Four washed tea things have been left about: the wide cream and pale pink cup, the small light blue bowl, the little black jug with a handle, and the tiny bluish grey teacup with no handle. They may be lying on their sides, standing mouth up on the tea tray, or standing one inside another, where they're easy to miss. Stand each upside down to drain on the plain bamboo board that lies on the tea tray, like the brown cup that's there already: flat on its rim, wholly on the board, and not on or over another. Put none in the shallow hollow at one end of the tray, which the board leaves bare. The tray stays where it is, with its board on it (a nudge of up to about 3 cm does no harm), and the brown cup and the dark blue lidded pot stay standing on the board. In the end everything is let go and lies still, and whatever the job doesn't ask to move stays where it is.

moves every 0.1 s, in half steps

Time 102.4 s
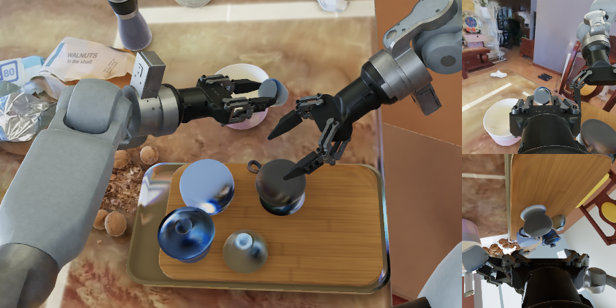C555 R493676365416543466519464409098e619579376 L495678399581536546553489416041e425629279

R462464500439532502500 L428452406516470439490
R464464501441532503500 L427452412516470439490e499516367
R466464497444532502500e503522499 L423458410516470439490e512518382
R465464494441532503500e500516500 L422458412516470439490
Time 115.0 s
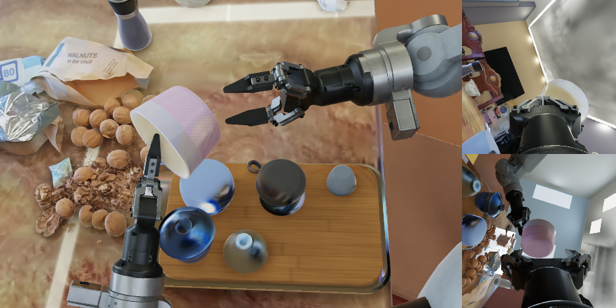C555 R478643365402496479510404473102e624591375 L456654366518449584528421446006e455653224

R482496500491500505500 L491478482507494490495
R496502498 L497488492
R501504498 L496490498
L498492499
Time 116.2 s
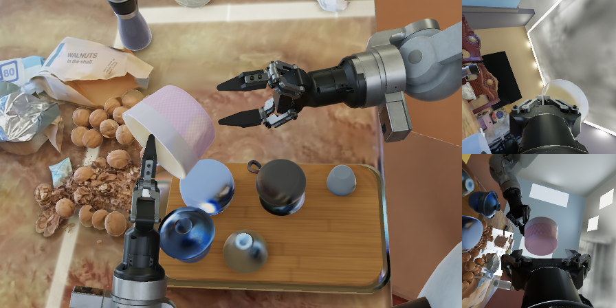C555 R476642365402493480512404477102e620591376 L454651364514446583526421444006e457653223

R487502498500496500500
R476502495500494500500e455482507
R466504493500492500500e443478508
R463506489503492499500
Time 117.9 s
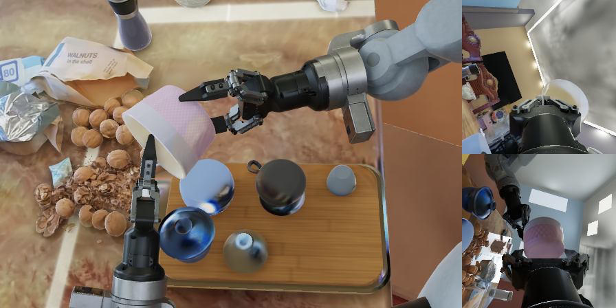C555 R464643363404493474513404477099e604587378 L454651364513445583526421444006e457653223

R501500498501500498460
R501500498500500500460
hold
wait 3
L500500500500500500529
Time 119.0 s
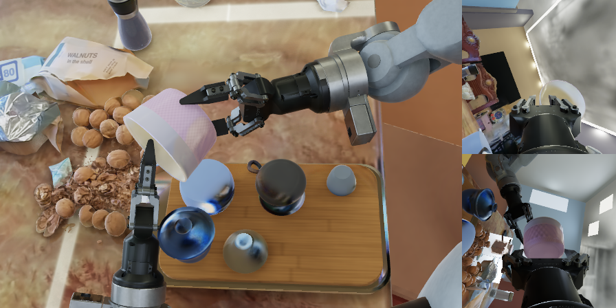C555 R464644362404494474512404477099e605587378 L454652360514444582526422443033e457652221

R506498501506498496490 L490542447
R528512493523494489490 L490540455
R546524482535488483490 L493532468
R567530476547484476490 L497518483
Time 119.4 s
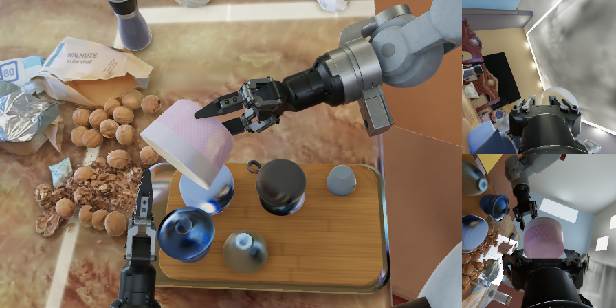C555 R471648359406509468505409460099e607577377 L452658353513444582526422443033e458651218

R579536473558482470490 L499512493e514504493
R585536470562480468490 L502506496e515506496
R584536467562480468490 L499506497
R585536465561480469490e512396461 L501506498
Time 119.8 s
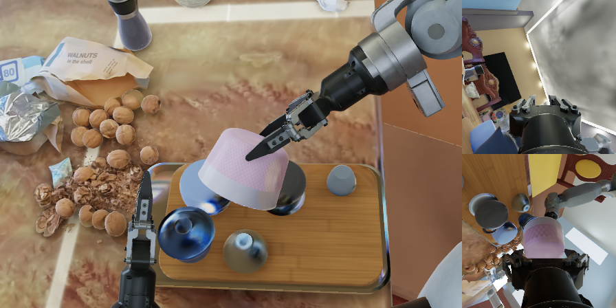C555 R488657354417545468495436424099e609554371 L452658353513445582526422443033e460652218

R585536461559478468490e507406457 L501506498
R586534464559478468490 L501506498
R585536465560478467490 L501504498
R579540465554480470490e479438461
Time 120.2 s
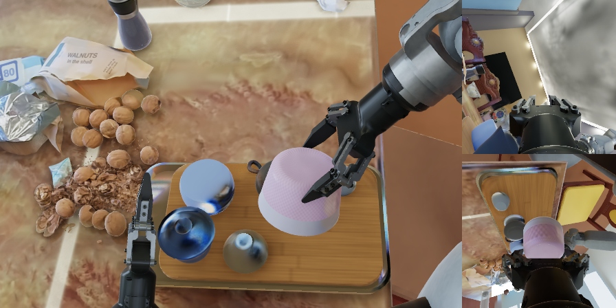C555 R505665349435574483497476403098e606537363 L452659352513445582526422444033e460652218

R572542466550482473490e484470479
R552550470535488481490
R535558473524488487490 Le512506499
R520554485511494492490e493550534 Le513506500
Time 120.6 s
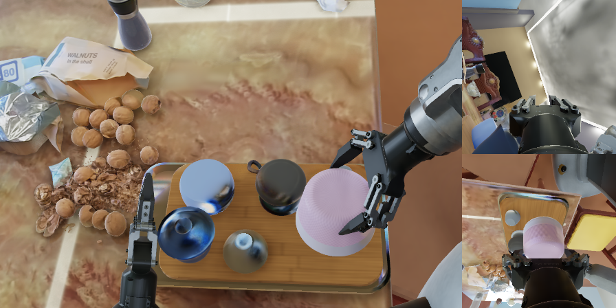C555 R515676344446584497505500400098e601536362 L453659352514445582526422444033e461652218

R508542493e522564542
R496518500
R495506502
R496498505
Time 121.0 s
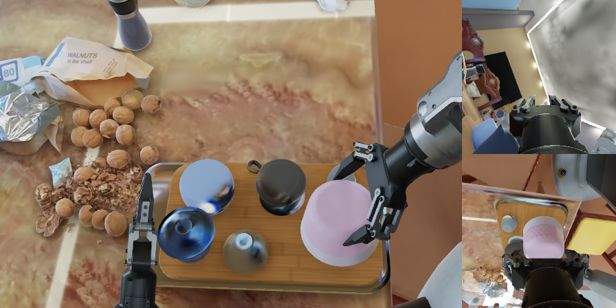C555 R516680343446584497505499400098e603543366 L452659352513445583526422444033e461653218

R496498505
R498498504
R498498504
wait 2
R499504502
R499508502
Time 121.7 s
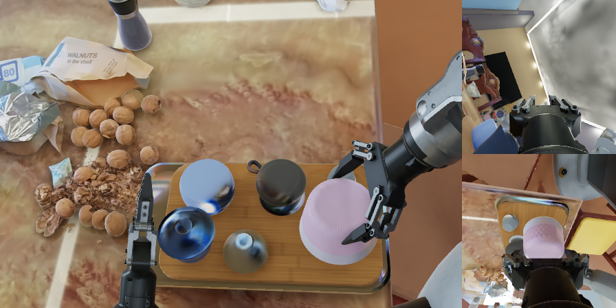C555 R515680344446584497505500400098e604544367 L452659352513445583526422444033e462653218

R498520499e518542522
R501532498e522556528
R498534495
R499532497
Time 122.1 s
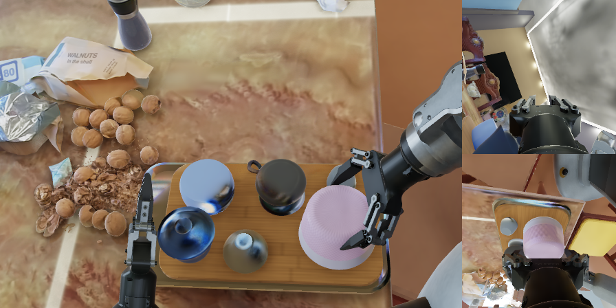C555 R515685344446584498505500400098e606551370 L452659352513445583526422444033e462653218

R499524497e510540516
R504518497e520540514
R499508497
R499504497
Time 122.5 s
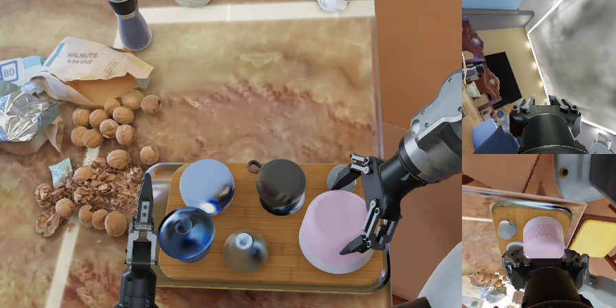C555 R515688344446584497504500400098e608557373 L452659352513445583526422444033e462653218

hold
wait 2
R499504497
R499508497
R500510500
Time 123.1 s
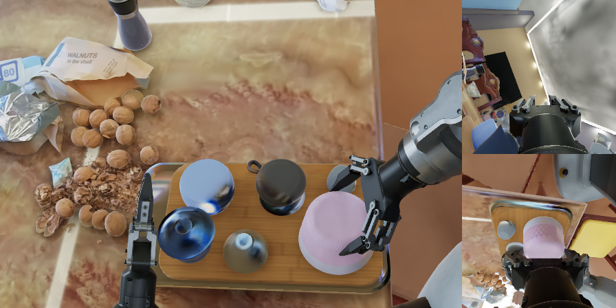C555 R515689343446584497505500400098e608558373 L452659352513445583526422444033e462653218

R500508500e516524508
R502508501e519528507
R500510500
R503510499
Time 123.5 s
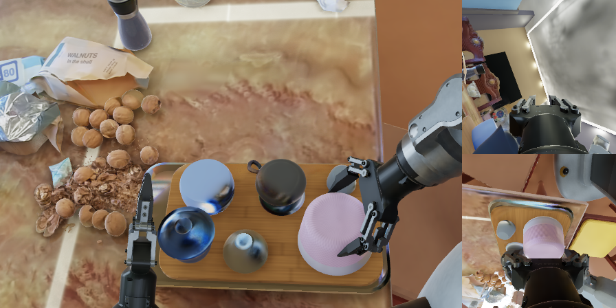C555 R514690343445584497505500400098e610561374 L452659352513445583526422444033e462653218

R504514500
R500500500500500500490
R500500500
hold
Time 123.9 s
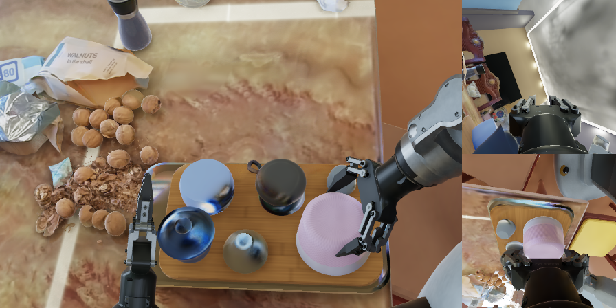C555 R514690343445583497505500400098e610561374 L452659352513445583526422444033e462653218

hold
hold
R501502498500500500514
R503502499500500500505
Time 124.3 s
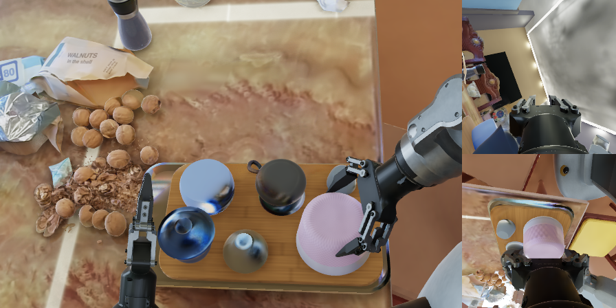C555 R514690344445583497505500400100e610561374 L452659352513445583526422444033e462653218

R502502501
hold
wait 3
R501492498
R503484499
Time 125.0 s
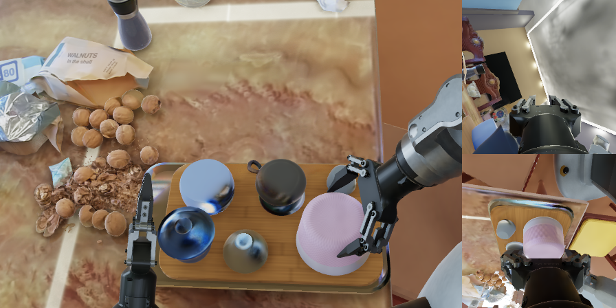C555 R514689343445584497505500400102e611560374 L452659352513445583526422444033e462653218

R506458501
R506436501
R510420502e555448473
R515414501e563446466
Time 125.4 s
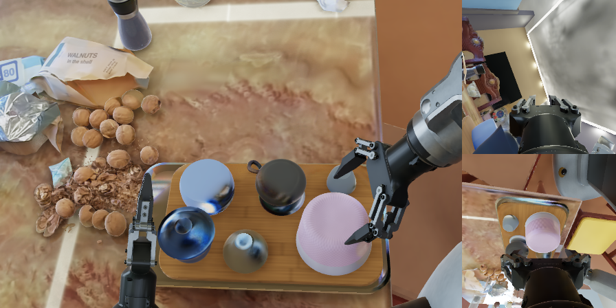C555 R516679344446584497505500400102e617553370 L452659352513445583526422444033e462653218

R533408500
R550404502
R567410503
R575418505
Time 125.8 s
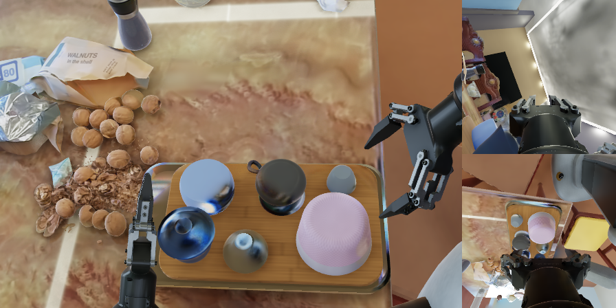C555 R528660344445584497505499400102e637541357 L452659352513445583526422444033e462653218

R558442503
R538460505
R519482502
R505492503
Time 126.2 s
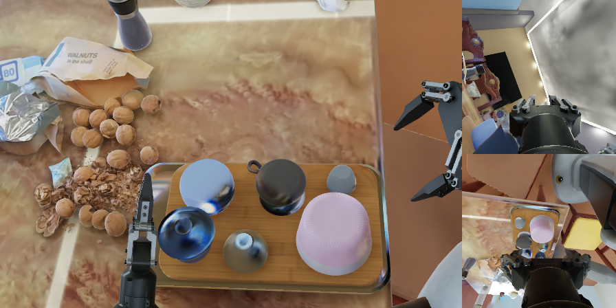C555 R534653345445583497505500400102e650538347 L452659352513445583526422444033e462653218

hold
hold
hold
hold
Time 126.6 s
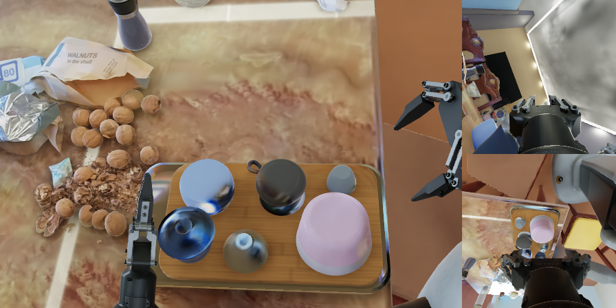C555 R534653345445583497505500400102e650538347 L452659352513445583526422444033e462653218

hold
hold
hold
hold
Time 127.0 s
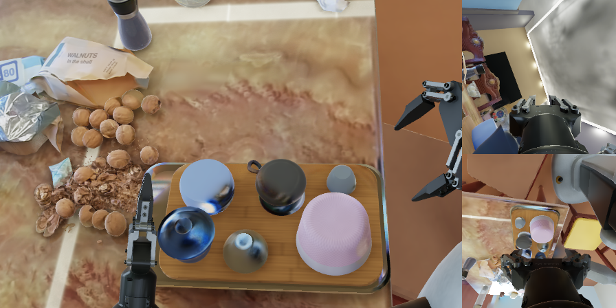C555 R534653344445583497505500400102e650538347 L452659352513445583526422444033e462653218

hold
hold
hold
hold
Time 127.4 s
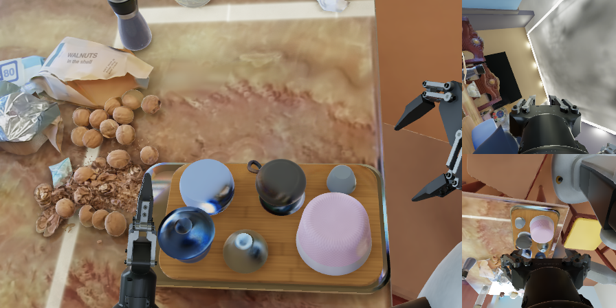C555 R534653344445583497505500400102e650538347 L452659352513445583526422444033e462653218

done
